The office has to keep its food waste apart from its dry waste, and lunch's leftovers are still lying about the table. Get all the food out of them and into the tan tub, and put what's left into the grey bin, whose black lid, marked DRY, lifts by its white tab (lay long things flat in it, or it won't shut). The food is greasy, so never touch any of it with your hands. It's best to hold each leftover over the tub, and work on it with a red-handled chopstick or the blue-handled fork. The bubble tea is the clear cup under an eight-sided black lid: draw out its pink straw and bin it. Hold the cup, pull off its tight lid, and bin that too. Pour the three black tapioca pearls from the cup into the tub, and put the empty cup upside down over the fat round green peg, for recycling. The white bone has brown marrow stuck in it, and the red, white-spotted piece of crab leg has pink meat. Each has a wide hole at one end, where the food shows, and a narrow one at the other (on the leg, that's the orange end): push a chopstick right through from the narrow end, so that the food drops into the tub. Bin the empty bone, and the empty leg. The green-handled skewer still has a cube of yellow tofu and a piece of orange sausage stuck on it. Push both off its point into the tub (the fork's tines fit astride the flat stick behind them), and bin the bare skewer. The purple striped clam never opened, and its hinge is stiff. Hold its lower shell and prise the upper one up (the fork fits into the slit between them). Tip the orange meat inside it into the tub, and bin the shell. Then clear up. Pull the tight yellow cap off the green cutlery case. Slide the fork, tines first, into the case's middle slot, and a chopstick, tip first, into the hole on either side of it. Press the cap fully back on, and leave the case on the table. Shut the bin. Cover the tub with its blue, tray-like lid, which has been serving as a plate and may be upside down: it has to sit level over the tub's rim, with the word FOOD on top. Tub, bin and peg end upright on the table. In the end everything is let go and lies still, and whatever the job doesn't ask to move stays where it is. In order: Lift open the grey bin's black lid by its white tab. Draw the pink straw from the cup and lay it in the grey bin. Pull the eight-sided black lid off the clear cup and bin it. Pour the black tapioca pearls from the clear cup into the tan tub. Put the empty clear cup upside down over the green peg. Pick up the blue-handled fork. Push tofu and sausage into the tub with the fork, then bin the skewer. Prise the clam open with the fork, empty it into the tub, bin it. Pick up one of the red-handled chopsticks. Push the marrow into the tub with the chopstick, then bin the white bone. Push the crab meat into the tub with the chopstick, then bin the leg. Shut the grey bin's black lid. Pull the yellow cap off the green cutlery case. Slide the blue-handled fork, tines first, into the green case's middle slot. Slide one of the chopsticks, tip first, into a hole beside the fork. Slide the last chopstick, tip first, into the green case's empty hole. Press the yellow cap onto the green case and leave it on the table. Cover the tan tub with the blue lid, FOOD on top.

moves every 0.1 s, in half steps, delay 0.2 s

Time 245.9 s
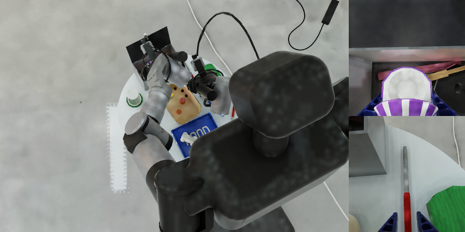C574 R522833387470575559589500545022e602762329 L477828394470585544586505551050e482743306

L500500500500500500510
hold
hold
hold
L502470495
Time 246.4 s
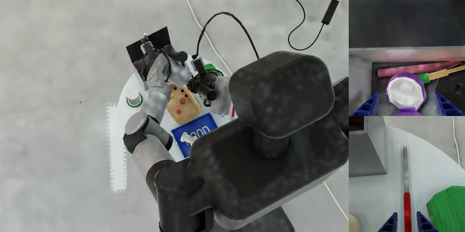C574 R522833387470575559589500545022e602762329 L477828394470585544586505551060e481743305

L507440489
L518430473499494492500
L527438455497490486500
L529456443497488484500
L532472440496486482500
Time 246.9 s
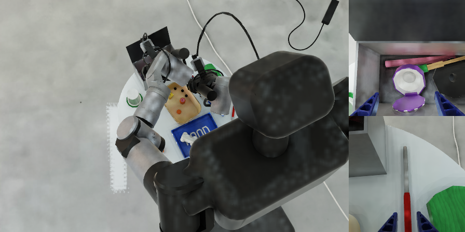C574 R522833387470575559589500545022e602762329 L479816388471587541584502554060e475744301

L533480438495486480500
L533486438493484481500
L533496436492484482500
L533500436492484484500
L531508436492484484500
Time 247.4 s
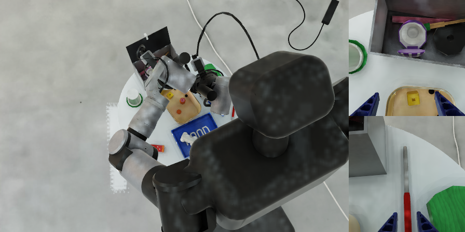C574 R522833387470575559589500545022e602762329 L488812371481593532575493566060e471748293

L536518439490484482500
L533522438488484483500e495512474
L534524439488484485500e493510475
L530526439489486487500
L535528437487486488500
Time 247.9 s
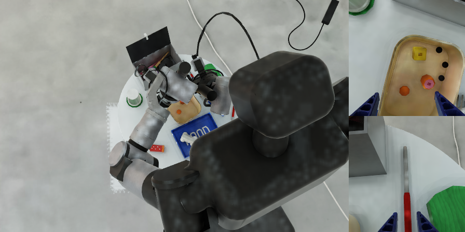C574 R522833387470575559589500545022e602762329 L496816356490597521563489577060e471752286

L520518461491490493500
L523514462493492492500
L528516448490488489500e493504479
L536520434485488486500e492504477
L518512462492494494500
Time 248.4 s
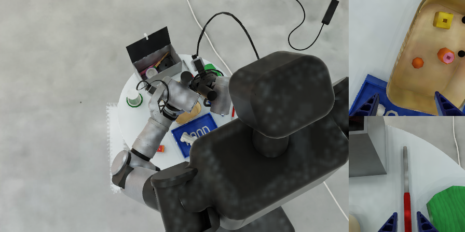C574 R522833387470575559589500545022e602762329 L504821343498599512552491585060e472755280

L522510459492492494500
L527510448489490493500
L530510445489492491500e492502484
L524506458491494493500e486494490
L512508468492496496500
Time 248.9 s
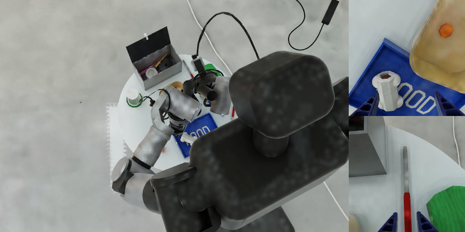C574 R522833387470575559589500545022e602762329 L511824331504600502545496589060e472757276

L514508474494496496500
L513510476495496498500
L511508482e486492503
L507506485497498497500e481488507
L501502491
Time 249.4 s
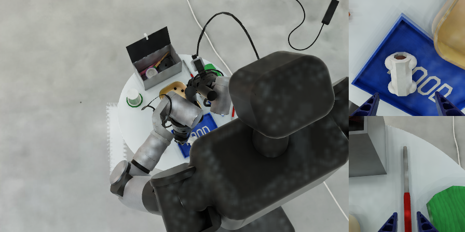C574 R522833387470575559589500545022e602762329 L514826324507600498541499591060e471756274

L501506496
L501510497
L501514496e490492508
L501512496e489490510
L495506498
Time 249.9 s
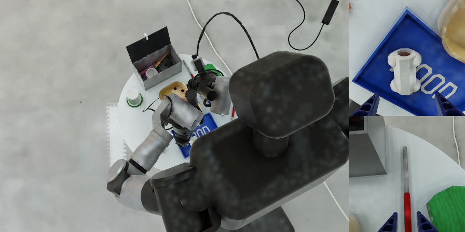C574 R522833387470575559589500545022e602762329 L515828323509600497541499591060e469755274

hold
hold
hold
R499514503 L499514498498500501484
R498528505 L499526498498500501484
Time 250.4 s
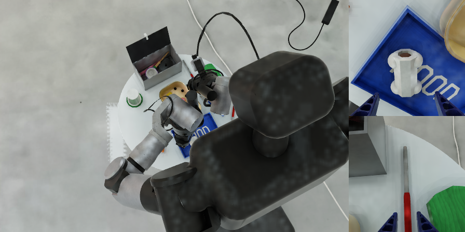C574 R522833387470575559589500545022e601762330 L515829323508600497541499591060e468754275

R498530505500498500500 L501528497498500501491
R497524503e495494517 L501526497
R497520503e495494521 L501522497
R498516505 L501518497
R499512503 L501514497
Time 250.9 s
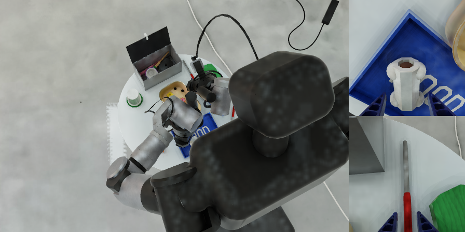C574 R521839389470575559589501545022e600761331 L514835323508600496541501591046e469755275

R498510501 L502512499
R496510501 L502514499
R496510501e495494517 L502514499
R498508501e496494518 L501512497
R499504503 L501506497
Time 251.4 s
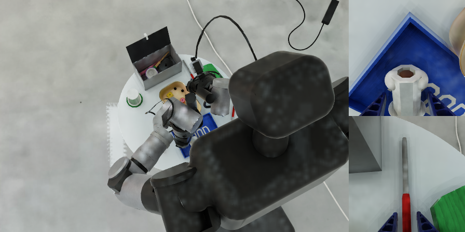C574 R521842389469575559589501545022e599761333 L514839323508600496540501591046e470756275

hold
hold
hold
hold
R499500498500500500478 L502500499500500500460
R499500498500500500478 L503500501500500500460
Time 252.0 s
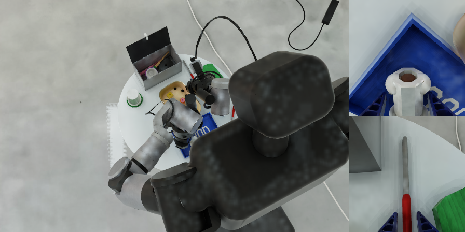C574 R521843390470575559589500546022e598760335 L514839322508600496541501591046e470756275

R500500500500500500490 L503498501500500500469
R500500500500500500492 L500500500500500500473
R500500500500500500492 L500500500500500500473
R500498500500500500492 L500500500500500500473
R502482499 L500492500
R502466499 L500484500
R513462489492496503492 L499480503
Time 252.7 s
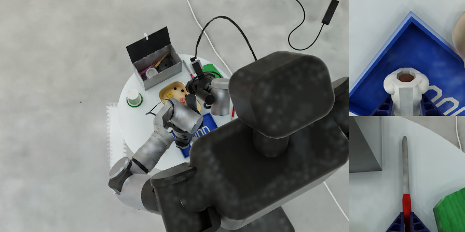C574 R520842389469575559589500546009e600759335 L515839322508600496541501591028e470756275

R522462478485494505492 L498478505
R537464466479492507492 L499476504501500497490
R539464455474488511492 L502474506
R531478472484492508492 L500484506
R524476471484490508492 L501482508498500494490
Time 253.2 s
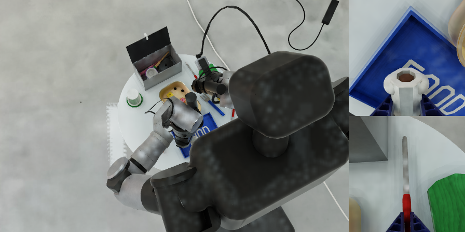C574 R527833382462581544585512550008e612757339 L515834322509600495541501591028e469755275

R529472450474486511492 L501474508497500492490
R526478472486492507492 L495480510
R518478466484492508492 L502478512498500494490
R521474444474486511492 L503472516497502491490
R519482470486492507492 L500480517500500494490
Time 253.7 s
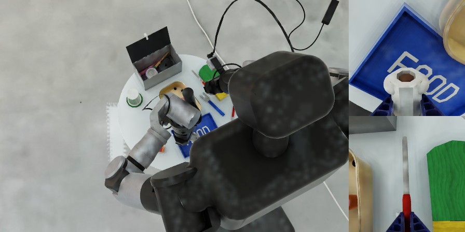C574 R532827372453584526579528554009e626750342 L516829323514599493542501591028e467753277

R515482465484492510492 L500482519497500492490e486484520
R516476444476488515492 L502476523496500489490e485480529
R517484464486492507492 L495482523500500494490
R516484461486492509492 L497486522497500492490
R519478438477490514492 L500484530497502491490
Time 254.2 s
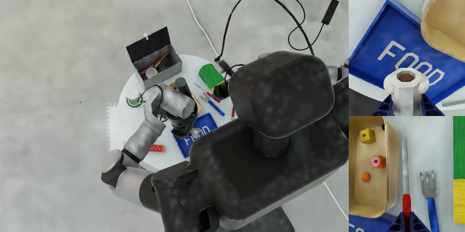C574 R536822362443582508571544555009e636742345 L517824328521597491542499591028e465751281

R520486455482492508492 L498484530500500494490
R520486453484492510492 L498490526500500494490
R523482443482492515492e533476486 L500492530497502491490
R528488446482494510492e530482483 L500494532497500492490
R527488450482496510492 L499498532501498496490
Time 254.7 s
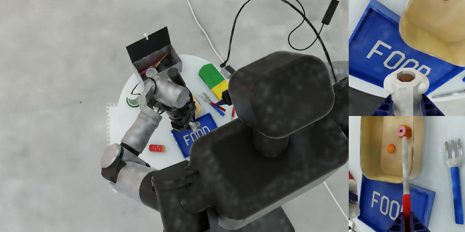C574 R541817348434574488560561551009e643735346 L517821334529595488544498590028e466749286

R527484448483494512492 L502502531501500496490e502488525
R531492449484496510492 L502502529500500494490e505488526
R519496470489498506492 L500502517
R512500481491498505492 L499504522
R509498482493498505492 L502504531501502496490
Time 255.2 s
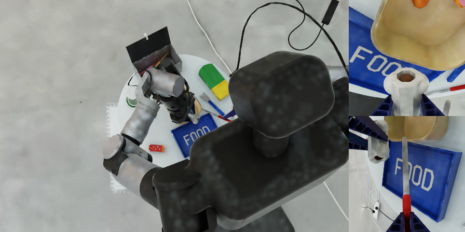C574 R546814336428565476552573544008e649732342 L517822340532594488544496590028e468747292

R511500477493498505492 L502506531
R506498485 L500504517
R501502496 L502504512
R494502502 L502506512501500497490
R494502502 L502508512
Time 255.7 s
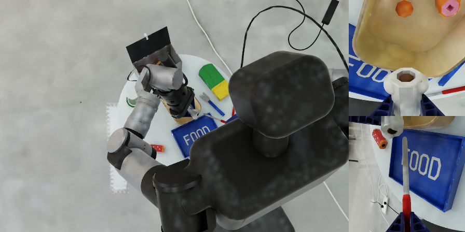C574 R547814333426562472549577542009e650732340 L517823345534593488545495589028e470746296

R494502502 L502508512
R496502499 L503506514
R496502499 L502506512
R496502499 L501506510
L500502506
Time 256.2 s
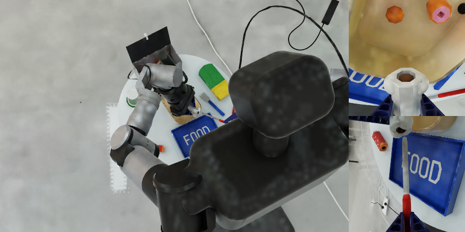C574 R546814334426562473549577542009e649733340 L518825348535593488545494589028e472746298

hold
hold
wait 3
R497502503498500501492
R492502507
R489504510498500501492
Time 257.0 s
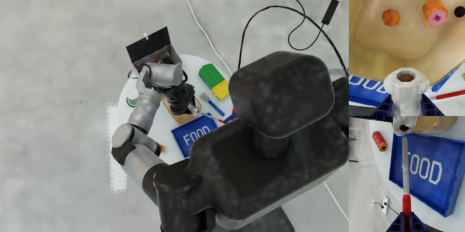C574 R545814334426562472548577542009e648734341 L518826349535593488545494589028e473745298

R489504510
R489504510
R488502508
R487504506
R489504506
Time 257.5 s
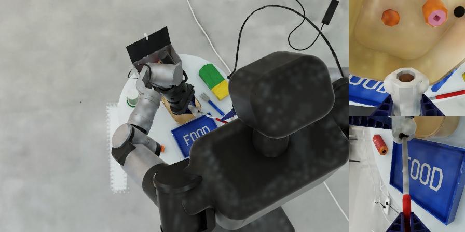C574 R543815336426561471548577541009e646736341 L518826349535593488545494589028e473745298

R489504506
R489504506
R491504505
R492504507
R489504506
